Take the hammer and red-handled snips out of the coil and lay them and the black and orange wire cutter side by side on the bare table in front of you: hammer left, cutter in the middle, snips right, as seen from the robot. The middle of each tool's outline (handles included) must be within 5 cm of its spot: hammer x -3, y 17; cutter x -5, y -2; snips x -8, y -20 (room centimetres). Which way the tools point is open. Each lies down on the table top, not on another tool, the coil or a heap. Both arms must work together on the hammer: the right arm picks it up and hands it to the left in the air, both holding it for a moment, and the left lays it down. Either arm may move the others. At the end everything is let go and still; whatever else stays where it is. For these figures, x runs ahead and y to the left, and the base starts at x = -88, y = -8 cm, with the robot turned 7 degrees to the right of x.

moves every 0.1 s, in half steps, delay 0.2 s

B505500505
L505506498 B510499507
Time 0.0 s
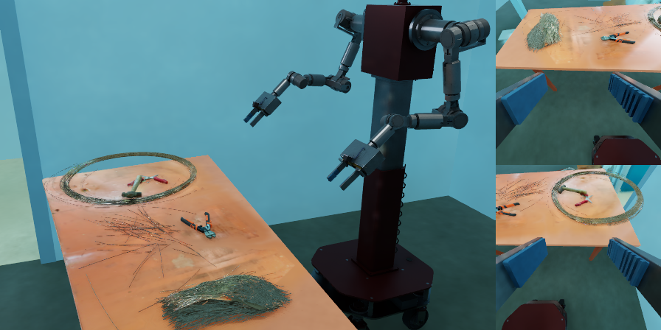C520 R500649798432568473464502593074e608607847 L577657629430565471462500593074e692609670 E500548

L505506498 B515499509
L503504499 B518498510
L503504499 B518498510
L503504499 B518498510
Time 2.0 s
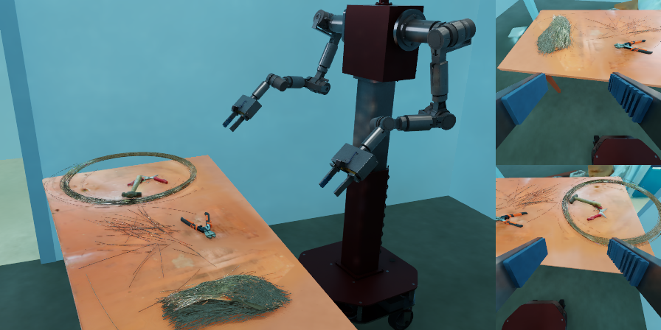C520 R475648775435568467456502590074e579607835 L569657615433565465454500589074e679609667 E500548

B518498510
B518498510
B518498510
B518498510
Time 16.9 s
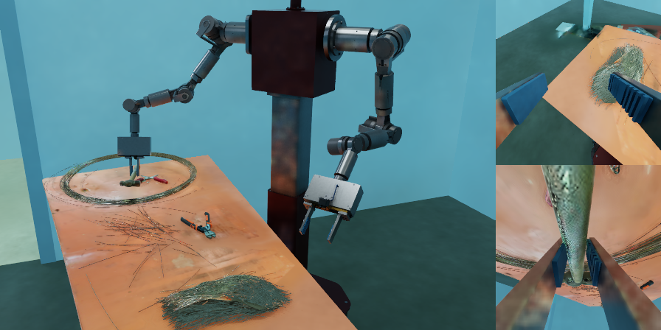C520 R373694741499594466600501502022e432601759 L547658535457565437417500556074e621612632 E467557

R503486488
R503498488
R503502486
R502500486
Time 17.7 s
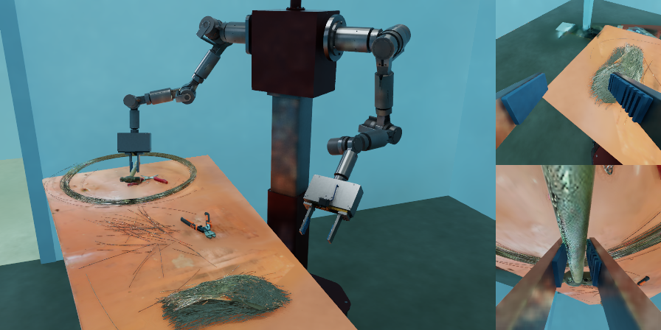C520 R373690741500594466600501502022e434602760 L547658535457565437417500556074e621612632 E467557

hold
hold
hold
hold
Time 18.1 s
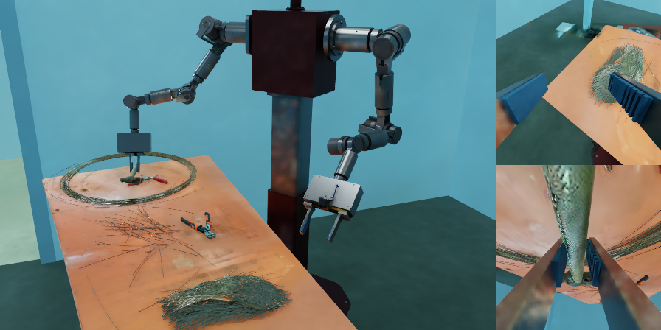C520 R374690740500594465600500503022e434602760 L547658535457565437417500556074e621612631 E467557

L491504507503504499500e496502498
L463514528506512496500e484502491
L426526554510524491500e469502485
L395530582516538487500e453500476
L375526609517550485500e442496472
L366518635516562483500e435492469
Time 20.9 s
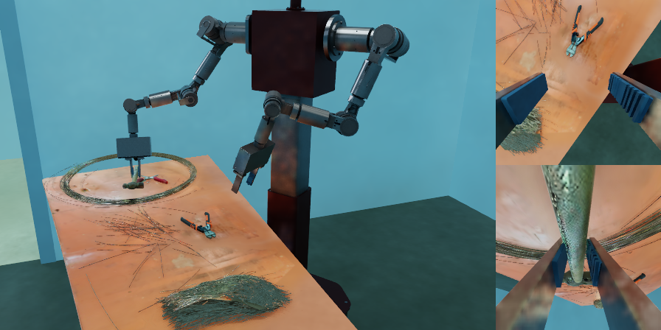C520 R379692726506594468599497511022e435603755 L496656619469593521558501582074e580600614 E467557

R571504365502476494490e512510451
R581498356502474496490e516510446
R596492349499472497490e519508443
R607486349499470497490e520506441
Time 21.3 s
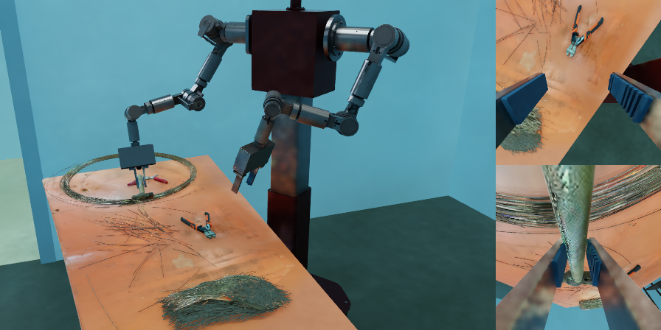C520 R390692702514595471597494525022e437605746 L496656619469593521558501582074e580600614 E467557

R618482354498470499490e521502439
R630474357497470501490e525502439
R638468369497470501490e526498437
R641466383496470500490e527496440
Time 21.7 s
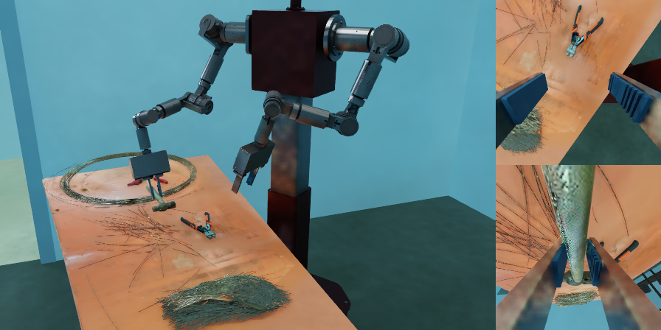C520 R416689667521594475588493547022e442606732 L496656619469593521558501582074e580600614 E467557

R644464397496470500490e528494442
R644462412497472503490e528492447
R636462428496474505490e528490453
R624464445496474505490e526490457
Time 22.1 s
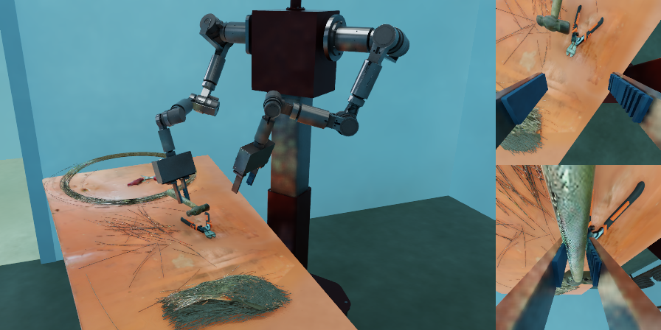C520 R446681642526594477576495565022e448605719 L496656619469593521558501582074e580600614 E467557

R611468457495478502490e524490462
R595474470497482503490e521492470
R576480479497486503490e519492475
R555484486497490501490e514494482
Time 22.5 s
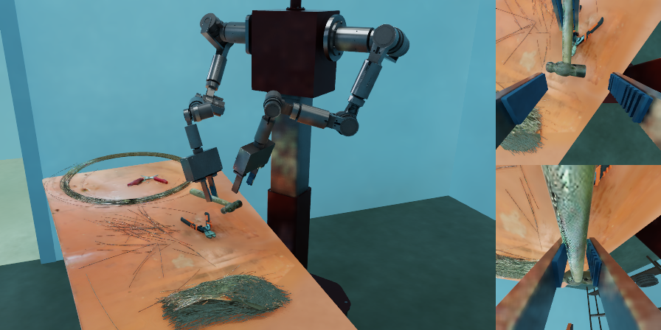C520 R472674631527594479563499577022e453603711 L496656619469593521558501582074e580600614 E467557

R531492493e507496488
R512498496e502498494
hold
hold
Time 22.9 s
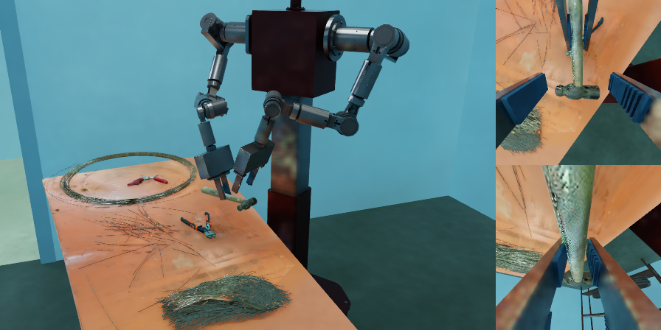C520 R482671629527594480558500581022e455601707 L496656619469593521558501582074e580600614 E467557

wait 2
L494510504500500500492
L491520507500500500492
L493514506
L494514504500502500492e503494477
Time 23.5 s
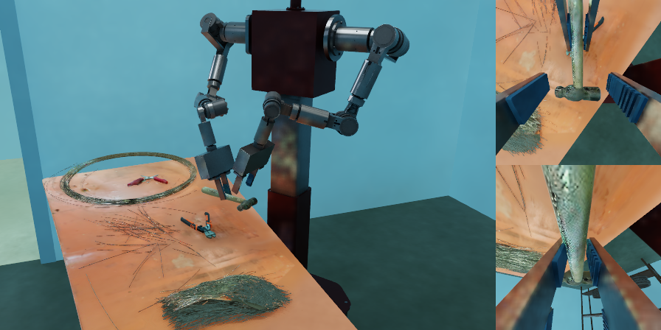C520 R482671629527594480558500581022e455601707 L496657619469593521557501582069e580600614 E467557

L491518505502502501492e504494476
L495516502
L494514504500500500491
L493516506500500500492
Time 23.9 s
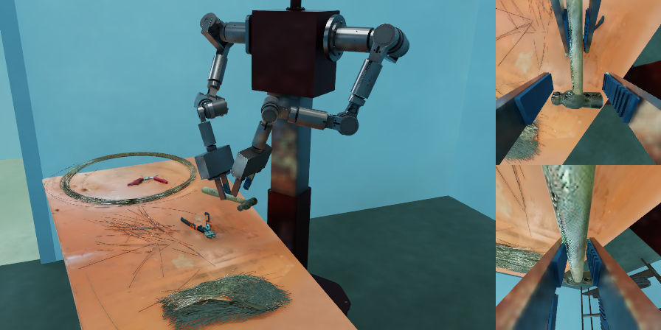C520 R482671629527594480558500581022e455601707 L494661620469592522558500582060e580599612 E467557

L494516504
L497510503
L497510503499500502492e502498490
L497512503499500502492e502498490
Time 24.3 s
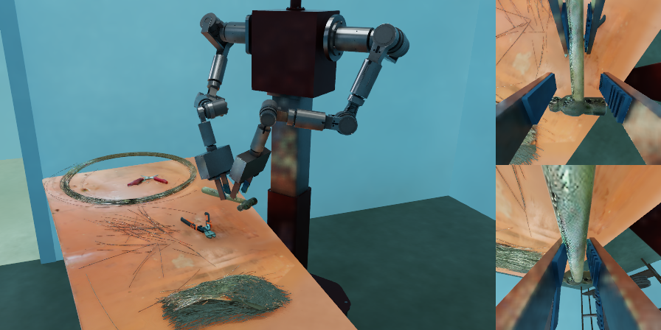C520 R482671629527594480558500581022e455601707 L493664621469592522558500582052e579599612 E467557

L498512504
L497510503
L497508501
L497506501
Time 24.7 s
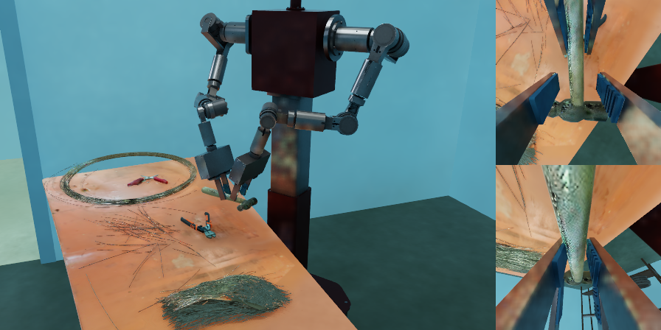C520 R482671629527594480558500581022e455601707 L492666622468592522558501582045e580599611 E467557

L497506501
L497508501
L497508501
L497508501
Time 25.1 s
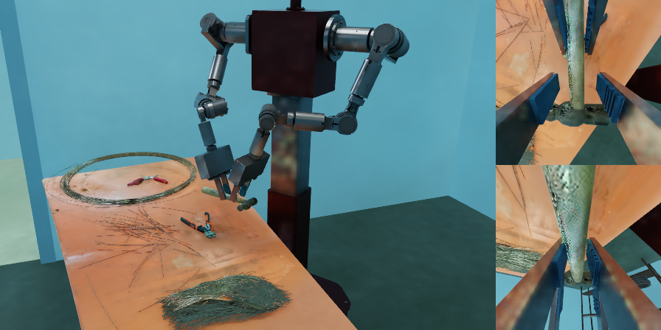C520 R482671629527594480558500581022e455601707 L491667622468592522558501582045e579599612 E467557

L497508501
L497508501
L497508503
L498508504
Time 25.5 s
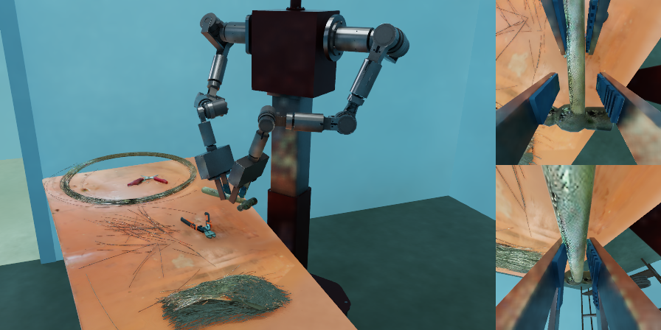C520 R482671629527594480558500581022e455601707 L491669622468592522558501582045e579598612 E467557

L499508502
L497506501
L497504501500500500460
L500502500500500500460
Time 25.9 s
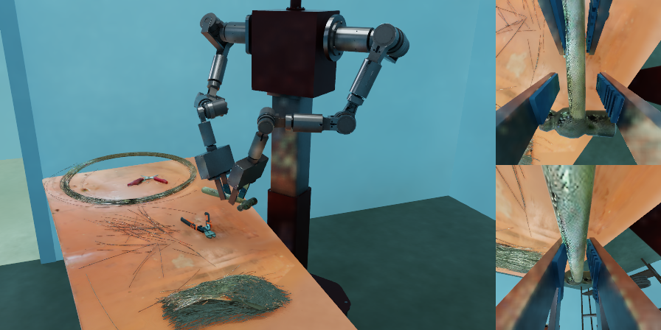C520 R482671629527594480558500581022e455601707 L491670623468592522558501582045e578598613 E467557

L500502500500500500479
L500502500500500500481
L500500500500500500481
L500500500500500500481
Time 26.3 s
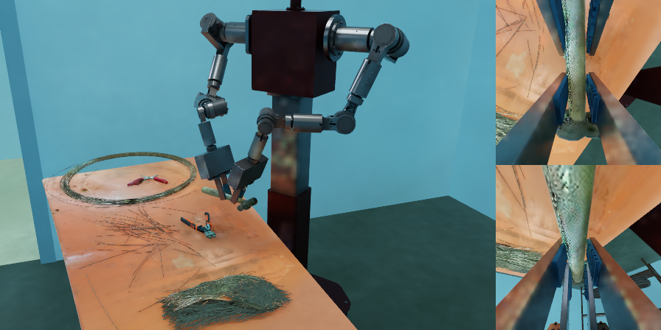C520 R482671629527594480558500581022e455601707 L490671623468592522558501582019e578598613 E467557

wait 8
R500500500500498500525
R500500500500498500525
R500500500500500500513
hold
hold
hold
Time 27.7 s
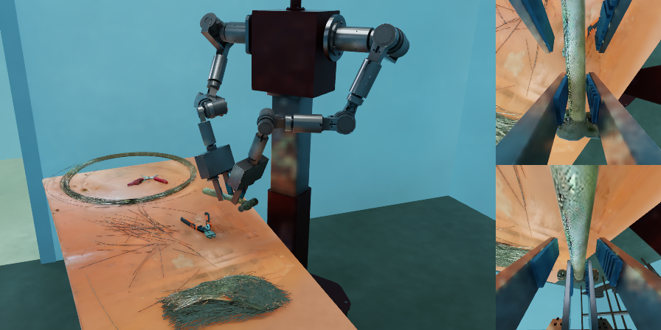C520 R483670628528594479558501581045e455601707 L491671623469592521558501582019e578598613 E467557

R497490503500500500509
R493480506500500500509
R491476505
R491478505
R493480506500500500509
R493478506500500500509e476494501
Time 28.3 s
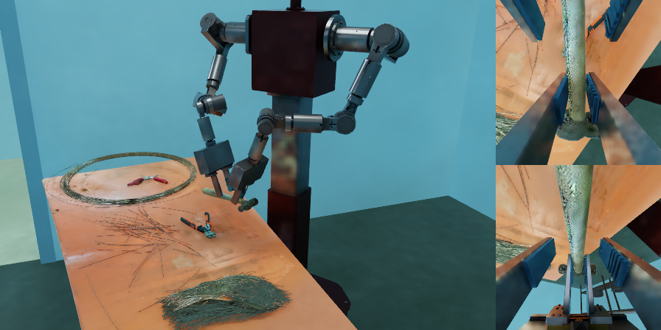C520 R482666629528594479558501582054e454601707 L491671623469592521558501582019e578598613 E467557

R491476505e475494498
R490480504
R497490503
hold
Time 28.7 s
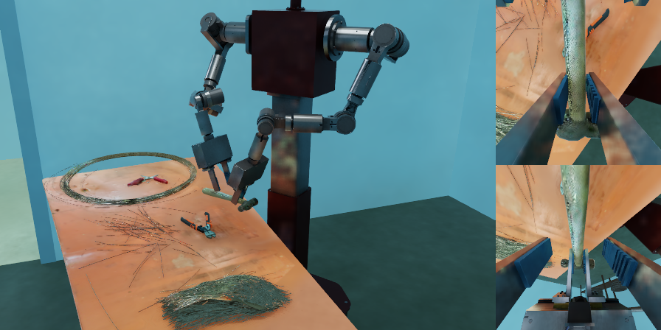C520 R480661630528594479558501582062e450600708 L491671623469592521558501582019e578598613 E467557

hold
hold
L501504498501496498490e498502504
L502512494501486498490e504508512
L505524487499472497490e512516522
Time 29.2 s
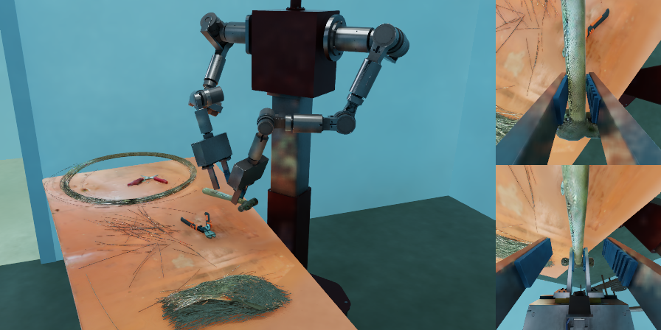C520 R480660630528594479558501582062e450600708 L491671623469593521557501582019e578599613 E467557

L511534483500460496490e517522533
L517540479500452496490e521526543
L526546474500448496490e523526549
L535548473500444496490e526524552
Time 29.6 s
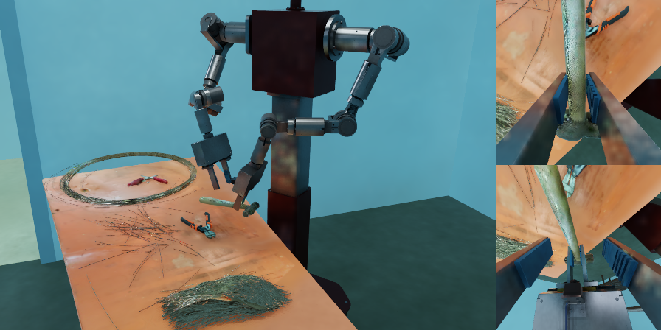C520 R480660630528594479558501582062e450600708 L493676619467593513536499593019e581602619 E467557

L540548476500444496490e525522554
L546544478500448496490e524518553
L546540482500452496490e523514549
L543534485500460496490e520510541
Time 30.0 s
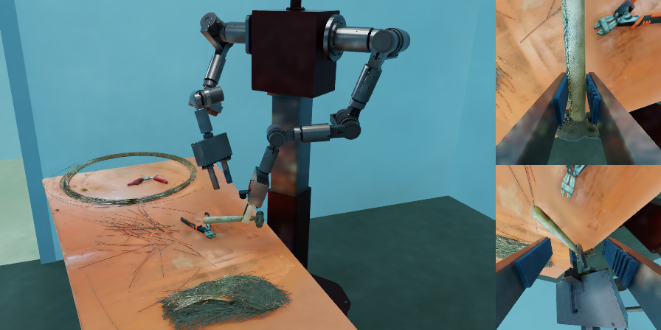C520 R480660630528594479558501582062e450600708 L500686614467594499494499600019e586607630 E467557

L536526491499472497490e516508530
L521516496498484499490e511506520
L509506499498494499490e503502508
hold
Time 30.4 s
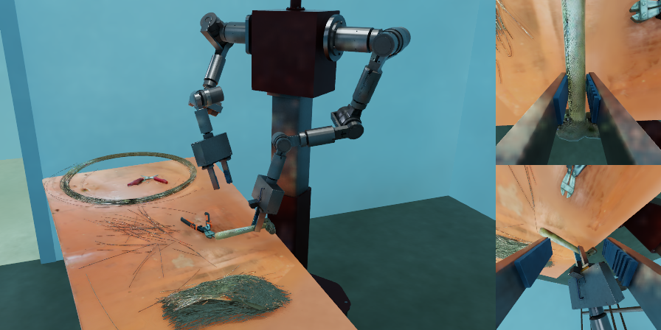C520 R480660630528594479558501582062e450600708 L508692611471595490467500595019e590609637 E467557

hold
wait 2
R497510497502504501500e503502499
R486536492506516502500e512504498
R474570489507528503500e520506499
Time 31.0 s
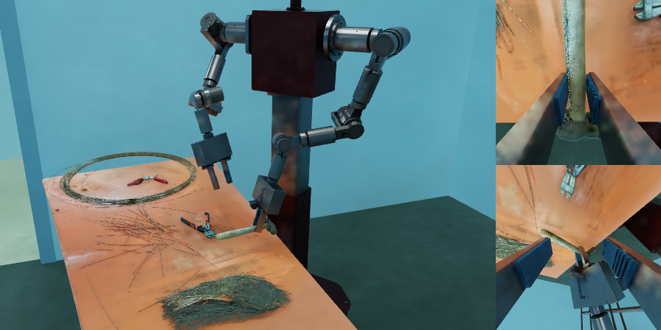C520 R480660630528594479558500581062e450600707 L508692611471595489466501594019e591609638 E467557

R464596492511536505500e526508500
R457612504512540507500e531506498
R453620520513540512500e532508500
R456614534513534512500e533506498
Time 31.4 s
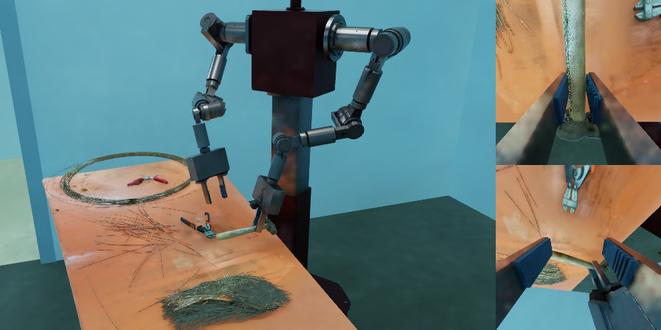C520 R474673628522596480573498569062e453601707 L508692611471595489466501594019e591609638 E467557

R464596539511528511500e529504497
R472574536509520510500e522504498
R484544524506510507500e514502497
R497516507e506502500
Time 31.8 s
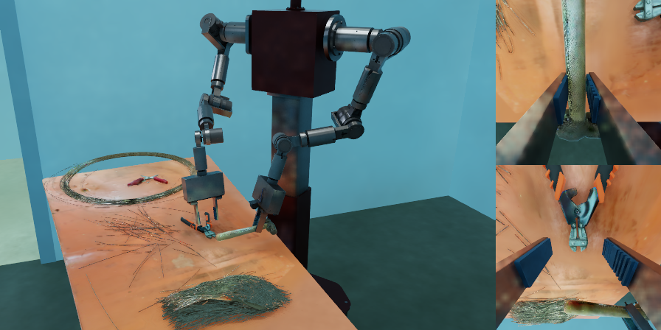C520 R464697634509598485589499546062e460602707 L508692611471595489466501594019e591609638 E467557

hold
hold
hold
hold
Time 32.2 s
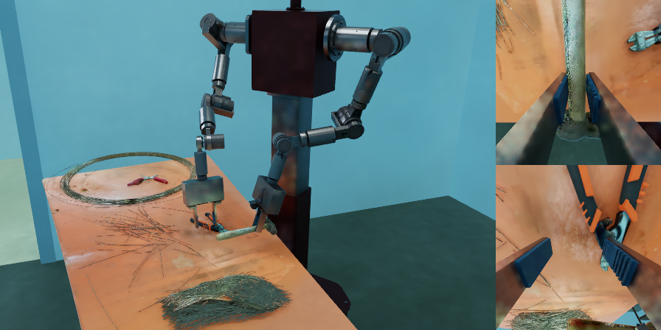C520 R462703637505599487591501542062e462602706 L508692611471595489466501594019e591609638 E467557

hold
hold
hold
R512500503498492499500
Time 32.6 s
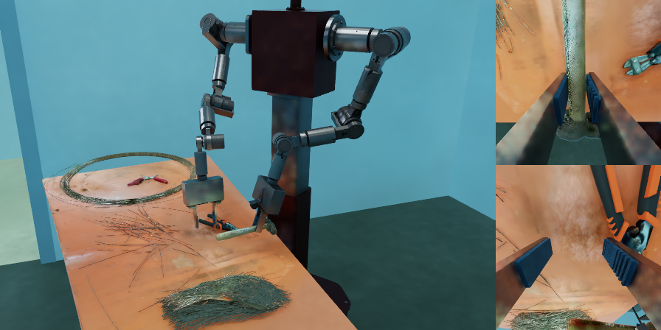C520 R462703637505599487591501542062e462602706 L508692611471595489466501594019e591609638 E467557

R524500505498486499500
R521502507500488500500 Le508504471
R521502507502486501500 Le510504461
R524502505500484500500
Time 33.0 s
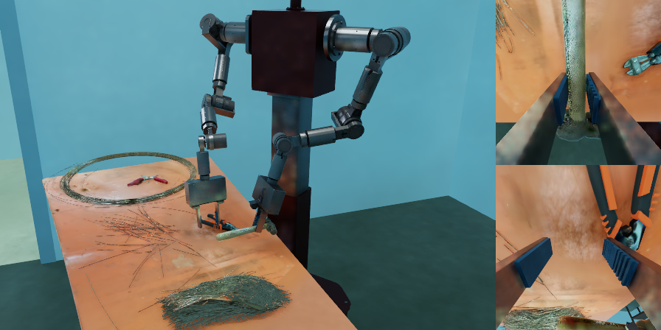C520 R466703638507599486588501547062e463603707 L508692611471595489466500594019e591609638 E467557

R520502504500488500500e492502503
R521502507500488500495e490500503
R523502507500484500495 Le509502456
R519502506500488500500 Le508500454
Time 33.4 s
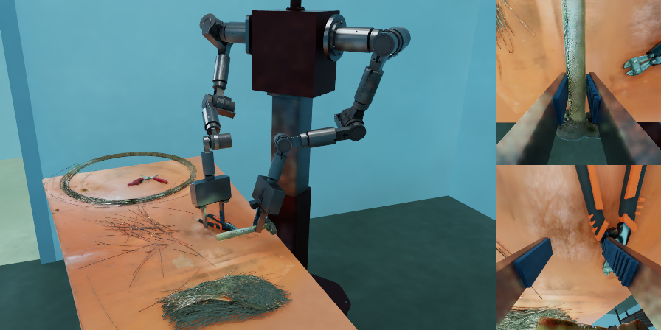C520 R470703639507599488583501556061e463603708 L508692611471595489466501594019e592609634 E467557

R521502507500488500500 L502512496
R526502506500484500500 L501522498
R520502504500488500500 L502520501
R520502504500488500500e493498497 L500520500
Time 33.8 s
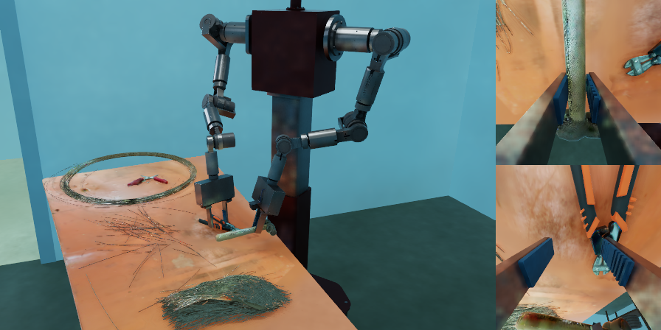C520 R475703640508599488576501564058e463603708 L508694611471595489466501594019e592609630 E467557

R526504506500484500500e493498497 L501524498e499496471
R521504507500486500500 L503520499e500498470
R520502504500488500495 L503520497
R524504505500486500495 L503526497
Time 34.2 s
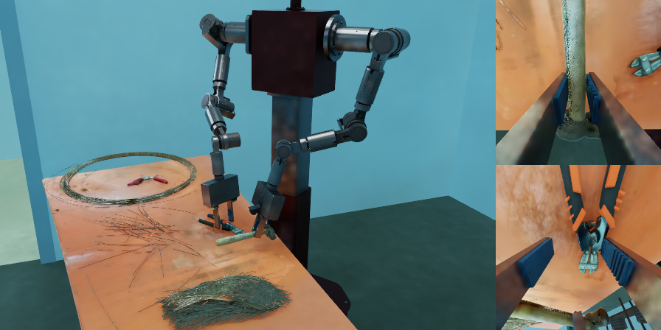C520 R480704642510599489569501572058e464603708 L508698611471595489466501594019e591609629 E467557

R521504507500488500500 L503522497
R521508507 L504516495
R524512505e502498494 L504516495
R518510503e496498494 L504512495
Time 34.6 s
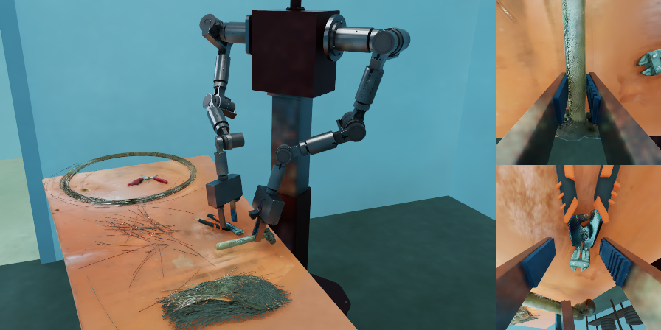C520 R484704642510599490563501578054e465603708 L508702611471595489467501594019e590608628 E467557

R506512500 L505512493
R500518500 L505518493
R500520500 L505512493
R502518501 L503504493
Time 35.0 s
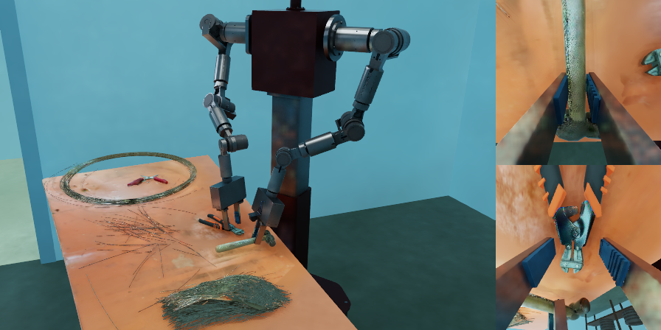C520 R487707644510599490563501578054e466602707 L508704612471595489467501594019e589608628 E467557

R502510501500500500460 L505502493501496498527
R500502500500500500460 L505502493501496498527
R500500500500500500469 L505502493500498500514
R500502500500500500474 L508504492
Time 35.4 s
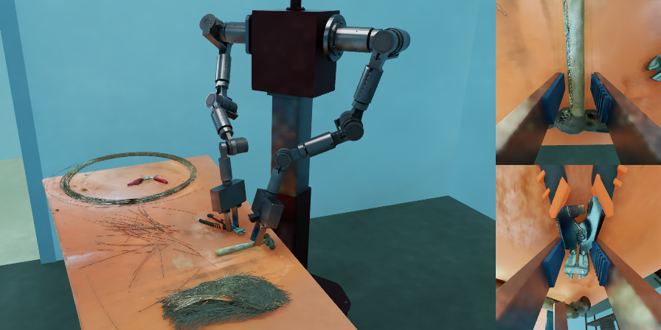C520 R487710643510599490563502578031e468602705 L507705612471595489467500594031e588607628 E467557

R500502500500500500474 L504504495
R500502500500498500474
R500488500 L504490500
R500476500 L508480501
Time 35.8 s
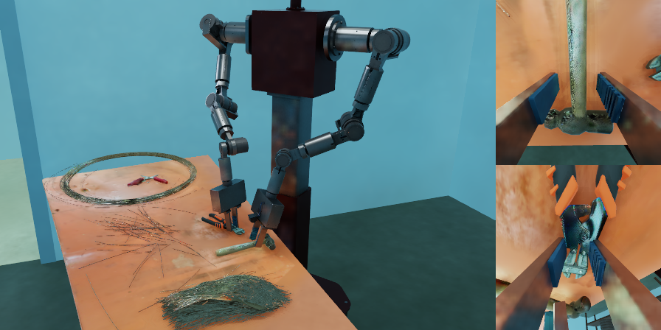C520 R487709643510599490563501578026e468602705 L507705611470595489466500594045e589608627 E467557

R498474499e467502506 L509478504
R497482501e469500502 L507484503
R497482501 L508484501500500500510
R500476500 L509478499500500500510
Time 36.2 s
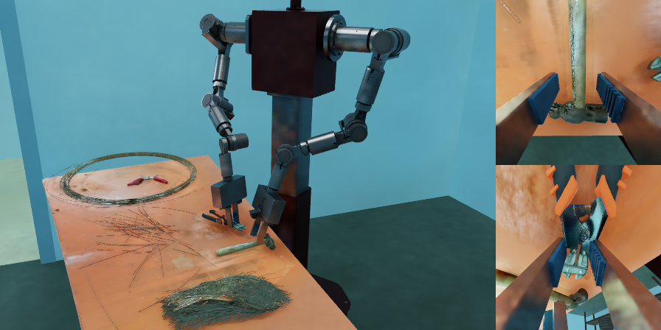C520 R488705643511599490562501578026e464602707 L508701611470595489465500594045e592609627 E467557

R500474500 L511478500
R498480499 L508484501
R498492499 L509490499500500500509
L510488497500500500509
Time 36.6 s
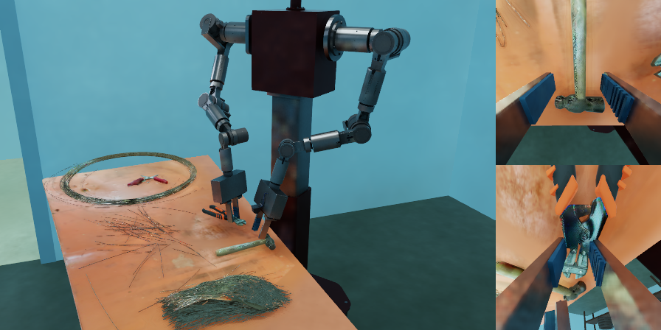C520 R488700644511599490562501579026e460602708 L510696611470595489465500594055e595610627 E467557

L510490497
L507492499
Re487496495 L507492499
Re485496494 L507492499
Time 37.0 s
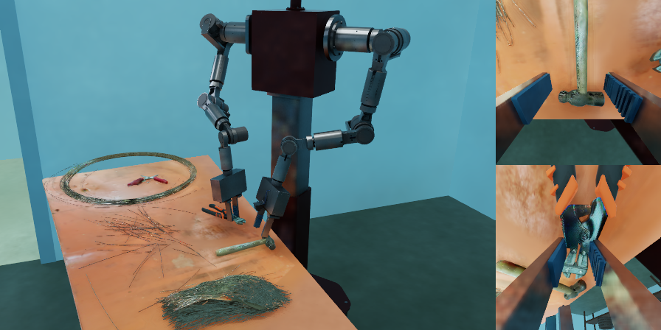C520 R488699644511599490562501579026e460602708 L512694611470595489465500594063e597610626 E467557

L505494498
L505496498500500500510
L503496497500500500510
L505496498
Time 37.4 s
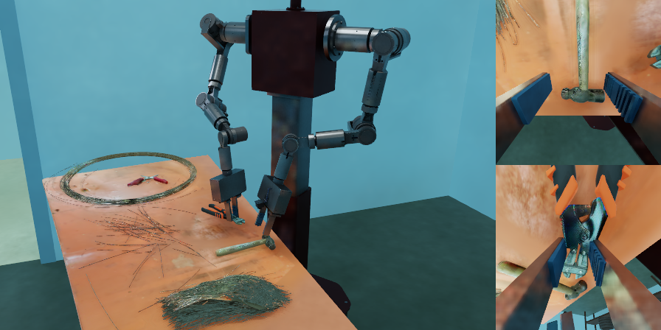C520 R487699644511599490562501578026e458602707 L513692610470595489465500594063e599611626 E467557

L505496498
L505498498
L505498498
L505496498
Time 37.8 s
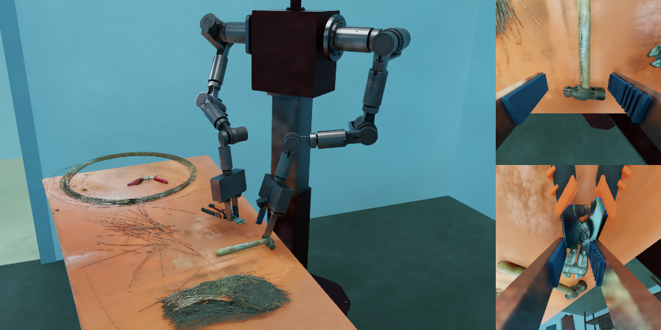C520 R487699643511599490562501578026e458602707 L514690609470595489465500594073e600611626 E467557

L505496498
Re489496495 L505496498e503502510
Re487496495 L505496498e503504510
L505498498
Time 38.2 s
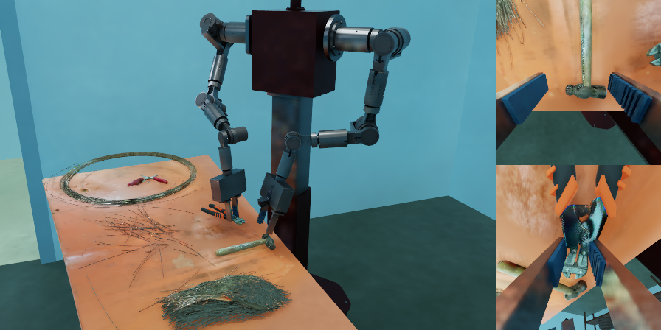C520 R488699643511599490562501578026e458602707 L515689609470595489465500594073e601611626 E467557

L503498497
hold
hold
hold
